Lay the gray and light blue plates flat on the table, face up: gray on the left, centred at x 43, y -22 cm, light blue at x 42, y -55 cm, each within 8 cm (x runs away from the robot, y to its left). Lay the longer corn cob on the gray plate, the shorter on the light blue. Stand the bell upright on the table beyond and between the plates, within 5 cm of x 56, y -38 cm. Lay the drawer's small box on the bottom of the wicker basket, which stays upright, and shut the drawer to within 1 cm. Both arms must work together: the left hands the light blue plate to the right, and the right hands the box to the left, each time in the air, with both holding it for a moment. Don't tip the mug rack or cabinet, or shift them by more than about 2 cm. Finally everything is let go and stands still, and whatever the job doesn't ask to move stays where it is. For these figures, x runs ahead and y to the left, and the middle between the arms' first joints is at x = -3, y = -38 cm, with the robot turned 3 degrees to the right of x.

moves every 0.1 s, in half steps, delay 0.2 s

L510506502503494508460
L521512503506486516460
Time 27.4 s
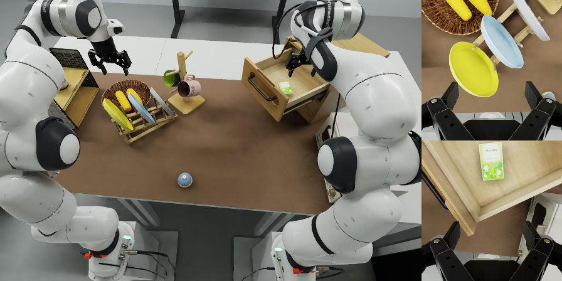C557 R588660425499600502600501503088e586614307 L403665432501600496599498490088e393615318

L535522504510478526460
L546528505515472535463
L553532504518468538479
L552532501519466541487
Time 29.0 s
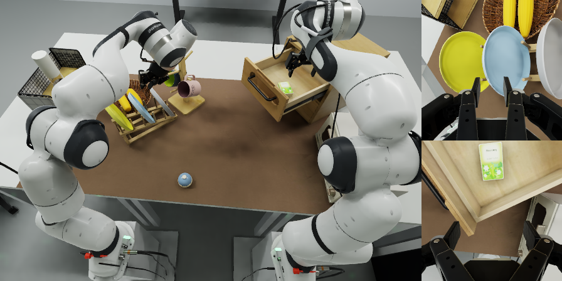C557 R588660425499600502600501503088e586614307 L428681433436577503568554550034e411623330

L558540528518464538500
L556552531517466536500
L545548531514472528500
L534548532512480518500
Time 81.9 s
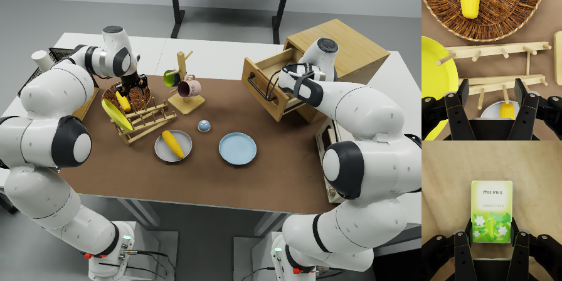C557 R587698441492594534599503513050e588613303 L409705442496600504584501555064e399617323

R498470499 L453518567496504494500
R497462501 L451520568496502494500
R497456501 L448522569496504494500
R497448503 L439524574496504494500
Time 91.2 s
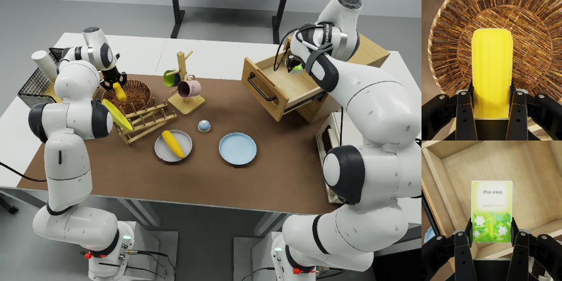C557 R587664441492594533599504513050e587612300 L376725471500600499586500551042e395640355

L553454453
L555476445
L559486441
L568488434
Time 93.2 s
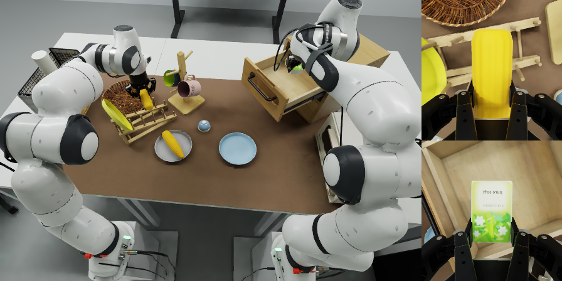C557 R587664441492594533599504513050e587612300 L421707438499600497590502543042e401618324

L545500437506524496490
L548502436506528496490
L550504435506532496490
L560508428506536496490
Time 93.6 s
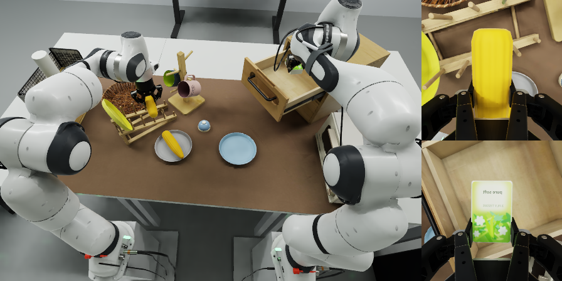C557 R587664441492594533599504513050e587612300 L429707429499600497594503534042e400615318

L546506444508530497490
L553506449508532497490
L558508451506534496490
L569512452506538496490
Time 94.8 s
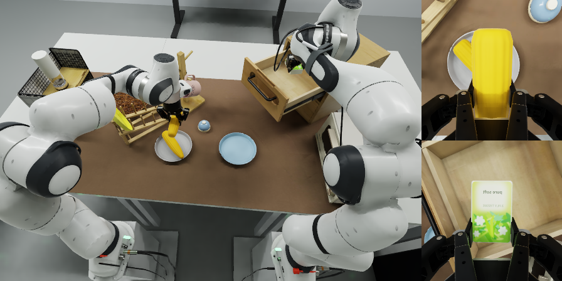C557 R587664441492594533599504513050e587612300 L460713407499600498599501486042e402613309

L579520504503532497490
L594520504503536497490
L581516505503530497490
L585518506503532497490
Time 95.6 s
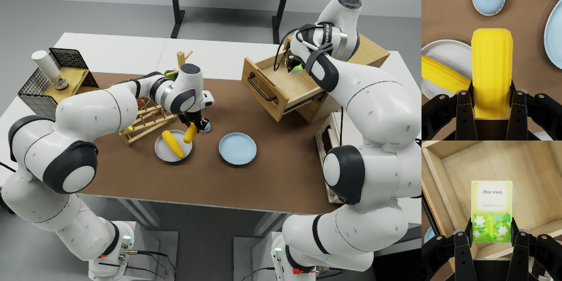C557 R587664441492594533599504513050e587612300 L481719402499600499591501459042e410616314

L590520509502532496490
L600522507502536496490
L585518506503530497490
L587520505502530496490
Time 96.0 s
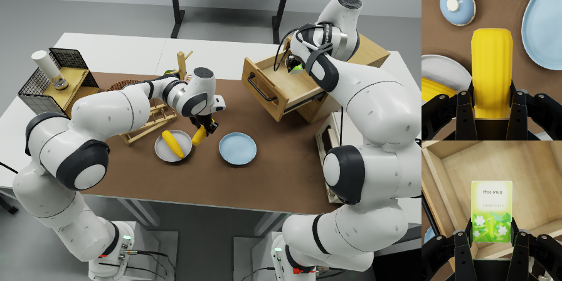C557 R587664441492594533599504513050e587612300 L492722400499600499585500447042e415619318

L592522505502532496490
L601522503502536496490
L583518504501530498490
L588522504501530498490
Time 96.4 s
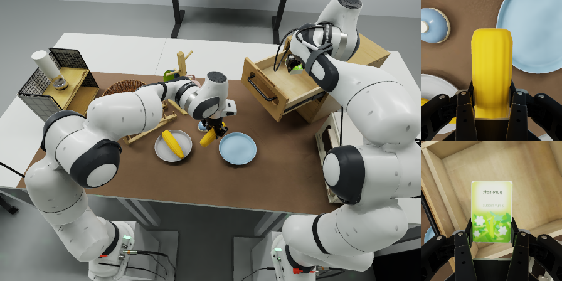C557 R587664441492594533599504513050e587612300 L503725399499600499577500436042e421622321

L591522503501532498490
L598524500499536497490
L581520500498530499490e540544539
L576532501498528499490
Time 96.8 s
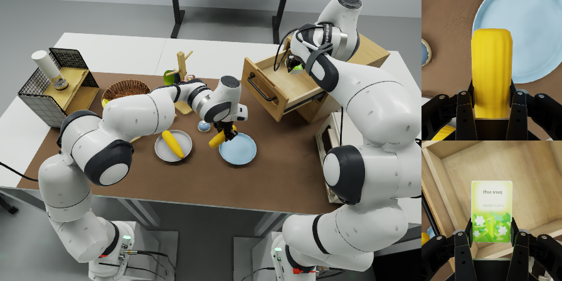C557 R587664441492594533599504513050e587612300 L515728397499600501567501426042e427626325

L575544502498528499490
L575552504496528498490
L561546505496522498490
L544548509497516497490
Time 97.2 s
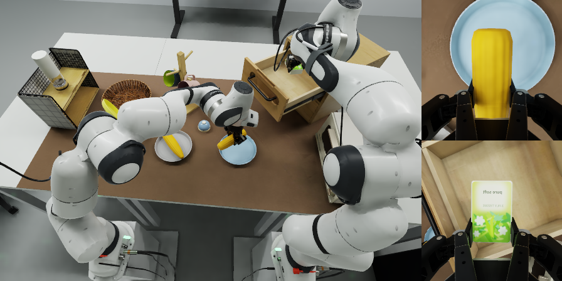C557 R587664441492594533599504513050e587612300 L526732396499600501556502417042e433632328

L531546509497510497490
L522544510499508497490
L520540509500506496490
L518534508500506496490
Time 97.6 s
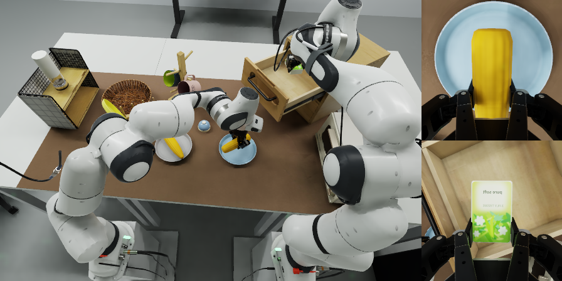C557 R587664441492594533599504513050e587612300 L530740395498600500552501414042e437637331

L519528506501506494490
L519522506501506494490
L517520505501506494490
L515520505500506496490
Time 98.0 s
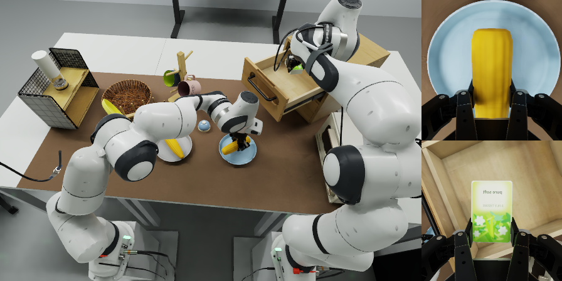C557 R587664441492594533599504513050e587612300 L531745396497600499551501414042e439639333

L515522505500506496490
L515518505500506496490
L515512505501506494490
L515506506502506495490
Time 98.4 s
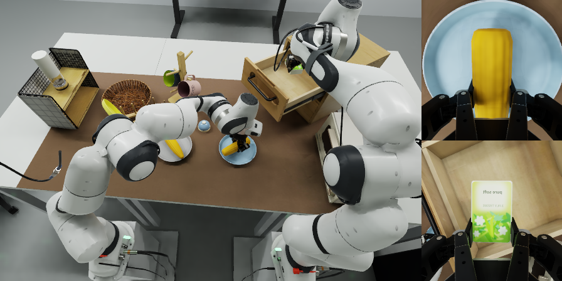C557 R587664441492594533599504513050e587612300 L531748396497600499551501414042e439640333

L515502506502506495490
L514502504500504496490
L514502504500504496490
L512502503
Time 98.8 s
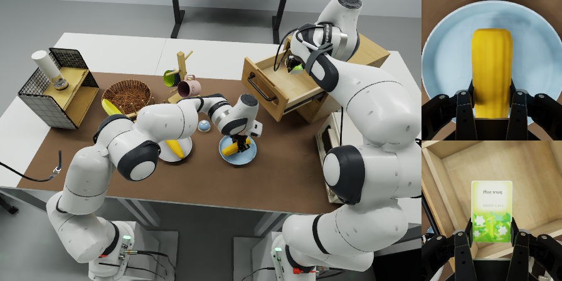C557 R587664441492594533599504513050e587612300 L531749396498600500550501414042e440641334

L510502502
L505502502
hold
hold
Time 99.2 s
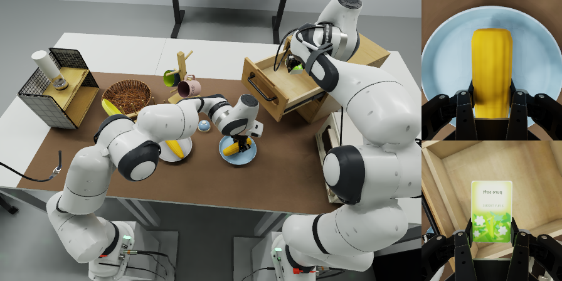C557 R587664441492594533599504513050e587612300 L533749396499600500549501413042e440641334

hold
hold
hold
hold
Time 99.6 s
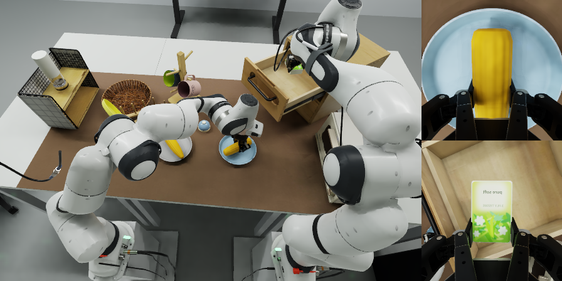C557 R587664441492594533599504513050e587612300 L533749397499600500549500413042e440642334

hold
L499498497500500500523
L499498497500500500523
R479500484500490500490 L499498497500500500523
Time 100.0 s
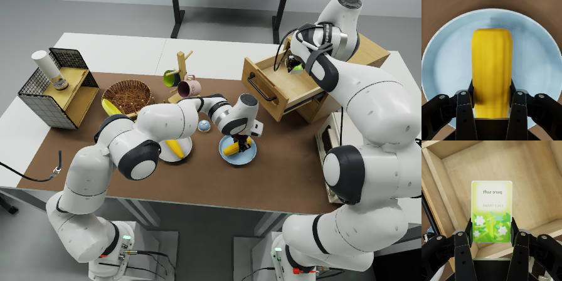C557 R587664441492594533599504513050e587612300 L533749397500600500549500413042e440642334

R460500467500480500490 L498498499500500500516
R439500449500470500490 L498476499
R428500429499464497490 L498454499
R434498425499468497490 L496444498
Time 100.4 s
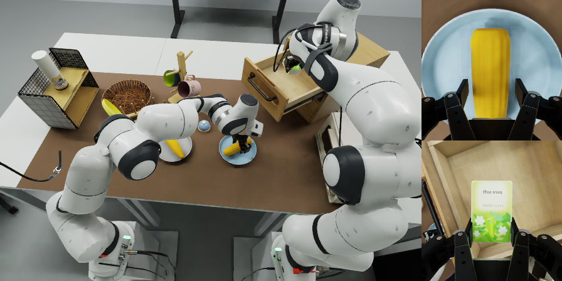C557 R584664441489594533598505519050e586612299 L533749397500600500549500413065e440641334

R434498421499468497490 L487422494499500502506
R435500419499468497490 L479408493499502502506
R434504416497468497490 L475398491498502499506
R434506416497466497490 L456400491499506497500
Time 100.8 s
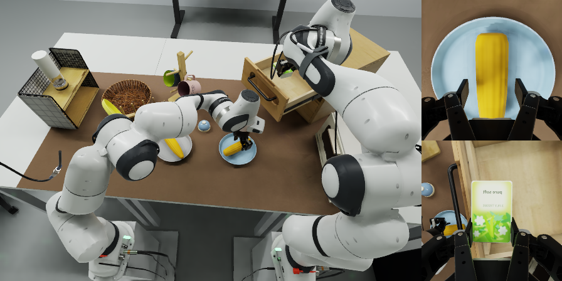C557 R573663434484593532593504536050e584611294 L534742398501600501549501413067e438640333

R431506417496466498490 L439408491498508495500
R431504417496466498490 L422418488496510494500
R432504422496466498490 L409426484497512492500
R431506424496466498490 L403432482498512490500
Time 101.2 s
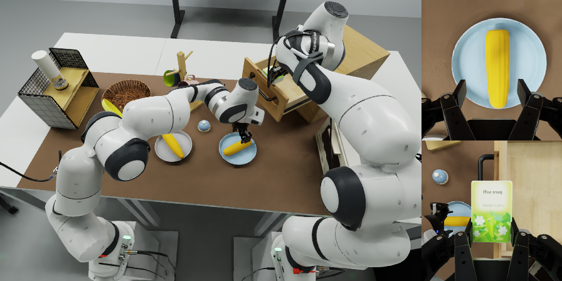C557 R563664427479593529586503551050e581610287 L531728400503600503546501411071e433634330

R430506426496466498490 L401434481499514488500
R452506440496474498490 L425454478500510491500
R451506443496474498490 L426456479500510491500
R445506445496472498490 L426456479500510489500
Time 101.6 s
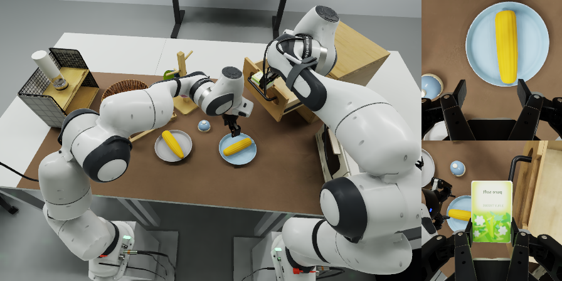C557 R552664419475593525576503565050e579609283 L520717401507600502540499408071e424626326

R434508442496468498490 L420450483501512487500
R449506452496476500490 L433460484500508489500
R447506453496476500490 L428454484500508489500
R445506452496474498490 L426452485501510487500
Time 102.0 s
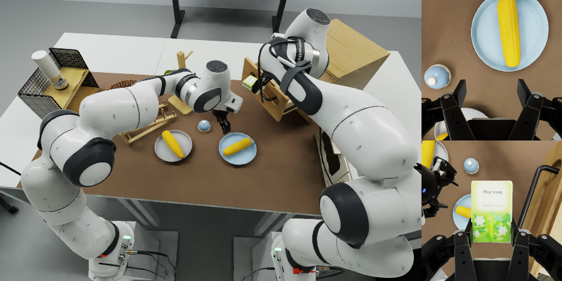C557 R543665415472593522566502575050e579609281 L511711401511599502534498406071e417620320

R434508451496470498490 L421446487502512486500
R449506458495476498490 L435458489503508488500
R445508461494474499490 L430454489503506488500
R441510465496472500490 L427452488501508487500
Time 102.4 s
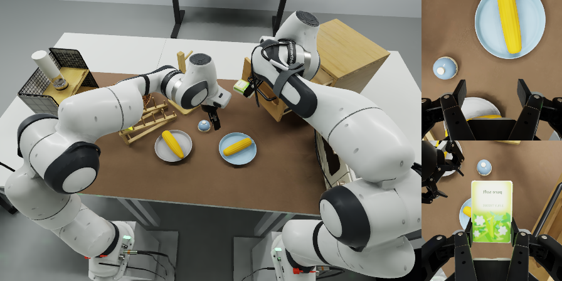C557 R534666411470593518556502583050e578609281 L502704401516599502528498404071e411616314

R429510467496468500490 L420446489502510486500
R444508473496476500490 L434458491500508489500
R438506477496474500490 L431456487500508489500
R432504481496472500490 L428452484499510488500
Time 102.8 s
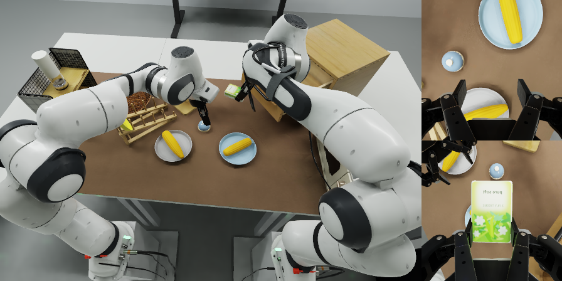C557 R526668407468594514545502590050e578609282 L493696402521598503523498403071e405613308

R421504481496468500490 L420446484499512487500
R439502484494476499490 L433458484498508490500
R437504485494474499490 L431454483499508488500
R434504486494472499490 L432450481499510488500
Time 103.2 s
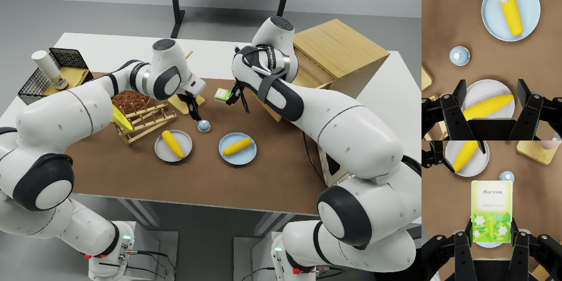C557 R516670405467594510532501595050e577610284 L484690404526597504517499402071e400612302

R424506484495466498490 L425444482497512486500
R442502488495474498490 L440456482497508488500
R438504488495476496490 L442448483497510488500
R434504491495474496490 L446442483497512486500
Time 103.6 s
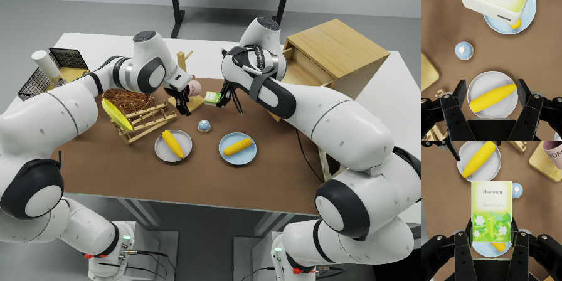C557 R506671403464593505520502598050e576610289 L475682404530595504512500401071e396611297

R429506488496472494490 L446434483497512486500
R442504492496478494490 L456444485499510488500
R450502495496484494490 L471442487499508488500
R459500499496490494490 L484446486496508489500
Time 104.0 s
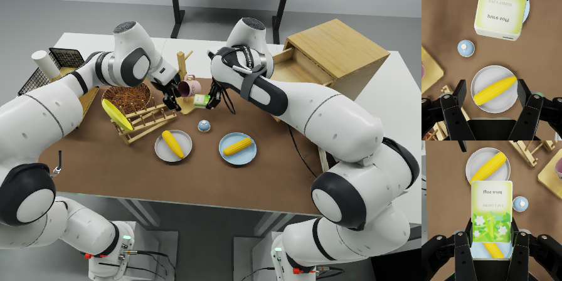C557 R495672402463593501508503600050e575611294 L467675404534594503506501400071e393611294

R463498499499494493490 L492448488496508489500
R467498496497496492490 L493454490495506491500
R471498496497498492490 L495460491495506491500
R476498496497500492490 L495466491495504491500
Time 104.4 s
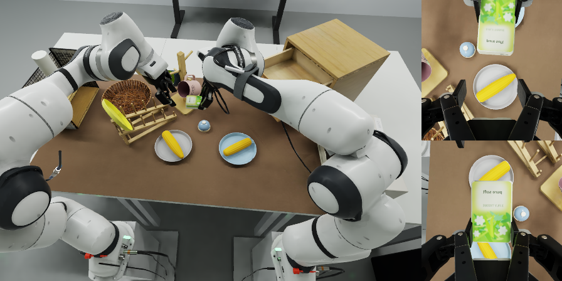C557 R488673402463593499502502600050e574613299 L464667403537593502503502400071e391611292

R479498497497500492490 L495470491495504491500
R482498496497502492490 L495472491496504494500
R484498497497502492490 L495472491496504494500
R484500497497502492490 L495472491494504493500
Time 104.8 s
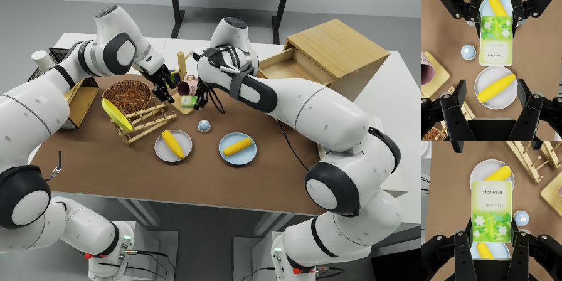C557 R483673402463593498500502600050e574613302 L464663404539592502500502400071e391611292

R490500498497502492490 L495478491494502493500
R495500496497502492490 L495484491494502493500
R500500496497504492490 L497490492496500494500
R502500496497504492490 L500492491495500496500
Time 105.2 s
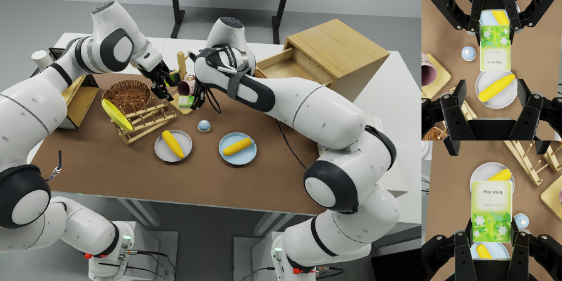C557 R481673402463593498500502600050e573614303 L463661403540592502499502400071e391611292

R502498495497504492490 L500492491495500496500
R502498495497502492490 L500492491495500496500
R502498495497502492490 L500494491495500496500
L499496493
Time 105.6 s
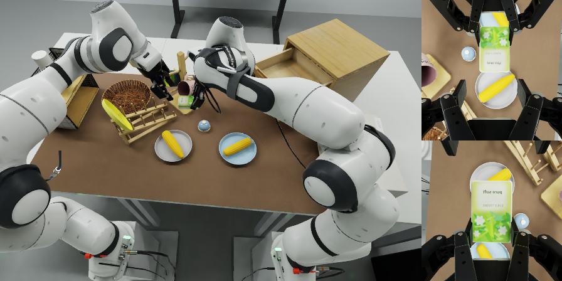C557 R481673402464593498500503600050e573614304 L463660403540591501499502400071e391611292

L500496496
R503502503 L502498496
R503502503
hold
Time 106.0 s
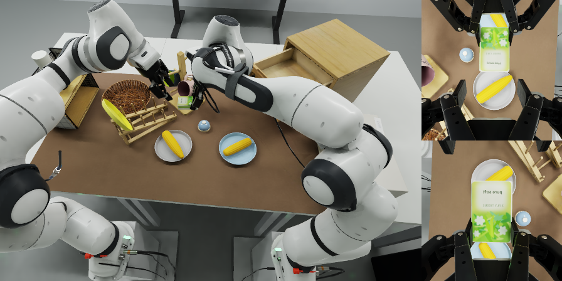C557 R481672401466594497501504600050e572615305 L463660403542591500499500400071e390611292

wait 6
L522520501
L538534499
L541538501
L543546506
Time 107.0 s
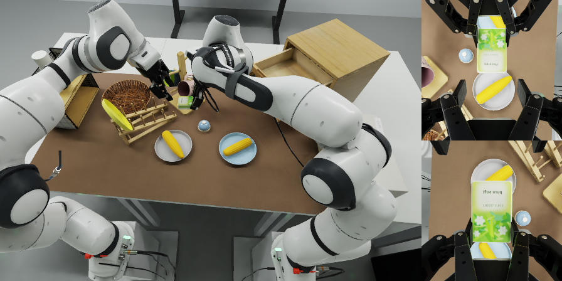C557 R481673401466594497501504600050e572615305 L464660402542591499498500400071e390611292

L538546508
L534544508
L527536508
L523532508
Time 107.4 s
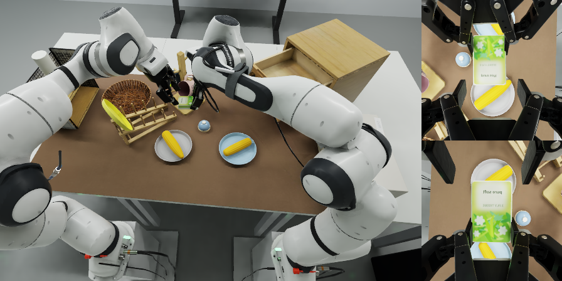C557 R481673401466594497501504600050e572615305 L468665401542591498496499400071e391611293

L519528506
L519526506
L517526505
L519526506
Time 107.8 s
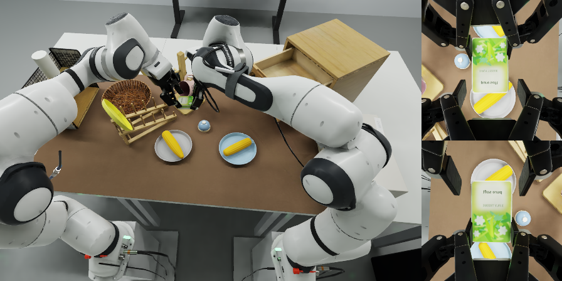C557 R481673401466594497501504600050e572615305 L471669401542591498497499400071e392611294

L519526506
L516524507
L515518506
L512514507
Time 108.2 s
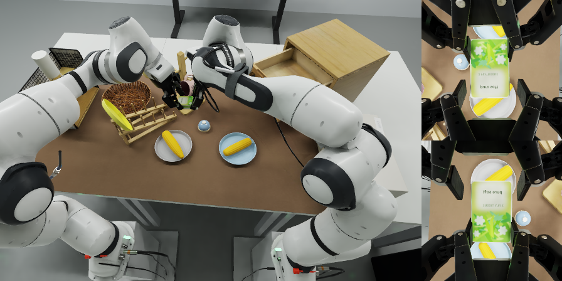C557 R481673401466594497501504600050e572615305 L472671401542591498497499400071e392611294

L510510507
L510508507
L510508507
L510508507
L509508504503496499460
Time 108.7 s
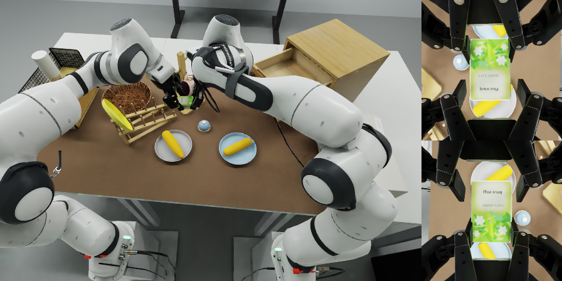C557 R481672401466594497501504600050e572615305 L472672402542591498497499400071e392611295

L505506504500498500460
L501504503500498500460
L497502503500500500460
L497500503500500500460
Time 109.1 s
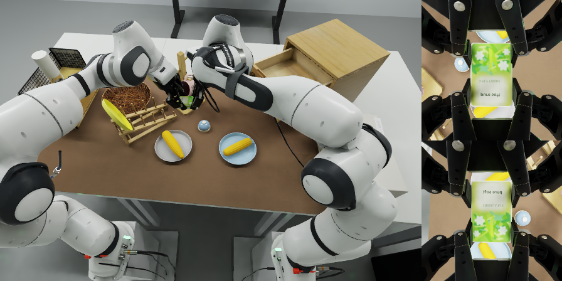C557 R481673401466594497501504600050e572615305 L474673402542591499498500400052e393611294

L497500503500500500460
L497500503500500500460
L497500503
L497500503
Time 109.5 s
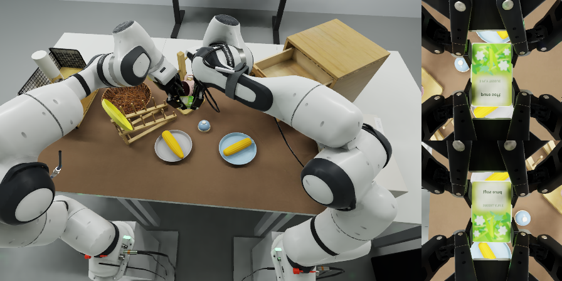C557 R481673401467594497501504600050e572615305 L474673402542591499498500400050e393611295

L497500503
L497500503
L497500503
L497500503
L497500503
L497500503
L497500503
L497500503
L497500503
L497500503
R501500498501500503522 L497500503
R501500498499500502522 L497500503
R501500498500500500522
